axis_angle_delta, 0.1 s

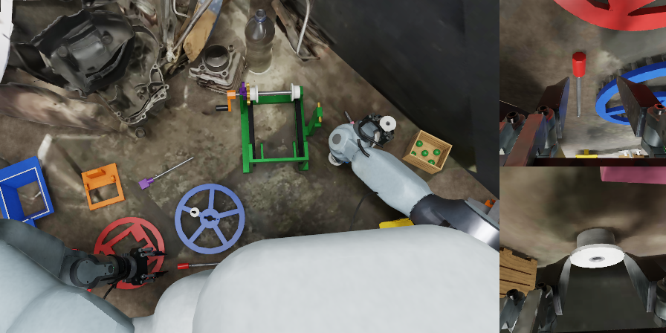R 455 -402 29, 35 -62 -70, 87 50 0, 49. L 104 280 64, 1 -51 -86, 100 2 0, 42. Camera 104 48 1194, 22 -2 -98, -9 -100 0

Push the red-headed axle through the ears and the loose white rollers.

right position: 0.0 0.0 0.0; gripper: 0.7
left position: -0.7 -0.4 -0.1; rotation: -0.36 0.03 -0.93 1.6
